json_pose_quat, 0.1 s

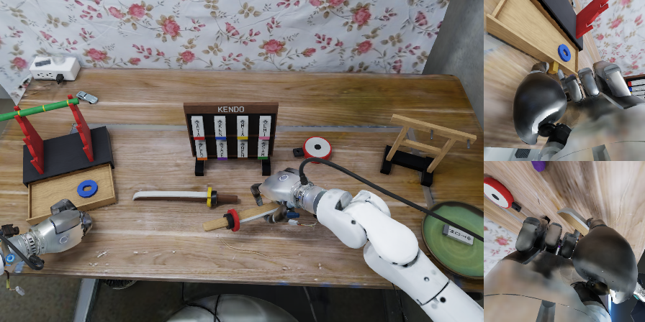R 441 -84 84, -4 41 -91, -94 -33 -11, 24, tips 32 -142 244, 31 -176 244, 29 -143 144, 51 -138 138, 63 -148 117. L 460 403 25, 83 28 -49, 31 -95 -2, 25, tips -44 151 229, -41 186 228, -14 157 133, 6 160 130, 24 168 117. Camera 32 -28 877, 57 0 -82, -1 -100 0
{"right": {"position": [0.441, -0.084, 0.084], "rotation": [0.162, -0.803, 0.557, 0.136], "gripper": 0.024, "thumb": [0.032, -0.142, 0.244], "index": [0.031, -0.176, 0.244], "middle": [0.029, -0.143, 0.144], "ring": [0.051, -0.138, 0.138], "little": [0.063, -0.148, 0.117]}, "left": {"position": [0.460, 0.403, 0.025], "rotation": [0.086, -0.853, -0.132, -0.497], "gripper": 0.025, "thumb": [-0.044, 0.151, 0.229], "index": [-0.041, 0.186, 0.228], "middle": [-0.014, 0.157, 0.133], "ring": [0.006, 0.160, 0.130], "little": [0.024, 0.168, 0.117]}}

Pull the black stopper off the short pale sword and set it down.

{"right": {"position": [0.460, -0.098, 0.106], "rotation": [0.230, -0.795, 0.539, 0.157], "gripper": 0.005}, "left": {"position": [0.434, 0.388, 0.041], "rotation": [0.076, -0.857, -0.138, -0.491], "gripper": 0.028, "thumb": [-0.043, 0.152, 0.229], "index": [-0.041, 0.185, 0.228]}}
